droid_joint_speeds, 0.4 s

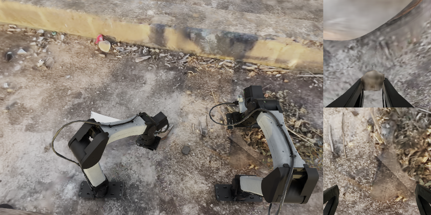R joints 0 73 69 -70 2 -2, 259 -317 189, 27 -3 -96, 3 -100 4, 97. L joints -47 99 63 -55 0 -26, 199 97 49, -1 1 -100, -36 -93 -1, 26. Camera -166 5 941, 56 4 -83, 3 -100 -3

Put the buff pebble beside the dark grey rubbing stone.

[0.01, 0.00, -0.01, 0.00, 0.00, -0.01, 0.00, -0.52, 0.63, 0.82, -0.19, 0.01, -0.20, 1.00]
